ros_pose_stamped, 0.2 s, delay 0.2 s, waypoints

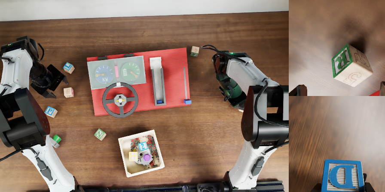R 305 -344 49, -27 -51 -82, -87 -24 43, 30. L 390 331 62, -9 -23 -97, 75 -66 9, 61. Camera 34 36 895, 36 -2 -93, -4 -100 1
right_pose: {position: {x: 0.3054, y: -0.3438, z: 0.0491}, orientation: {x: 0.788, y: -0.537, z: 0.036, w: 0.300}}
right_gripper: {position: 0.0295}
left_pose: {position: {x: 0.3900, y: 0.3311, z: 0.0616}, orientation: {x: 0.906, y: 0.404, z: -0.087, w: 0.089}}
left_gripper: {position: 0.0609}

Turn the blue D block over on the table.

right_pose: {position: {x: 0.3120, y: -0.3673, z: 0.0720}, orientation: {x: 0.700, y: -0.571, z: 0.215, w: 0.372}}
right_gripper: {position: 0.0000}
left_pose: {position: {x: 0.3896, y: 0.3377, z: 0.0772}, orientation: {x: 0.798, y: 0.574, z: -0.110, w: 0.149}}
left_gripper: {position: 0.0624}
